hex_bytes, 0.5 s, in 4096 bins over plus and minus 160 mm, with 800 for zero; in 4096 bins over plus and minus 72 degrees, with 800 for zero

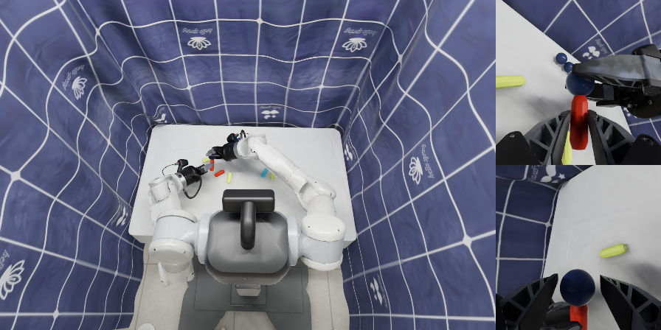R -168 1119 635, -80 57 16, 59 78 18, 47. L -175 1127 593, 69 34 64, 58 -79 -21, 18. Camera 1230, 0 88 47, 100 0 0

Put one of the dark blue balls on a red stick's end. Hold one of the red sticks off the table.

8338346877D97E97D2634800800800800800800F82
